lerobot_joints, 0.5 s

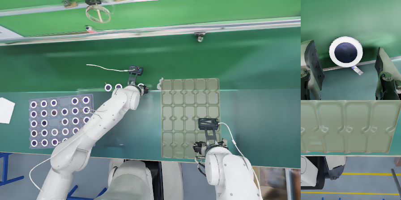R joints -99 71 77 -123 66 3 44, 310 -345 156, 8 0 -100, 1 -100 0, 124. L joints 24 -98 -21 -41 28 32 -65, 578 -31 10, 34 -7 -94, -18 -98 0, 67. Camera 453 -205 835, 6 15 -99, 0 -99 -15
{"right_j1.pos": -98.5, "right_j2.pos": 71.1, "right_j3.pos": 77.3, "right_j4.pos": -123.4, "right_j5.pos": 65.7, "right_j6.pos": 2.9, "right_j7.pos": 43.7, "right_grip.pos": 99, "left_j1.pos": 23.6, "left_j2.pos": -98.0, "left_j3.pos": -21.4, "left_j4.pos": -41.0, "left_j5.pos": 27.9, "left_j6.pos": 32.2, "left_j7.pos": -65.1, "left_grip.pos": 53}

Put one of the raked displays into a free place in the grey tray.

{"right_j1.pos": -98.5, "right_j2.pos": 71.1, "right_j3.pos": 77.3, "right_j4.pos": -123.4, "right_j5.pos": 65.7, "right_j6.pos": 2.9, "right_j7.pos": 43.7, "right_grip.pos": 100, "left_j1.pos": 23.7, "left_j2.pos": -98.5, "left_j3.pos": -21.3, "left_j4.pos": -39.8, "left_j5.pos": 27.9, "left_j6.pos": 32.1, "left_j7.pos": -65.0, "left_grip.pos": 53}
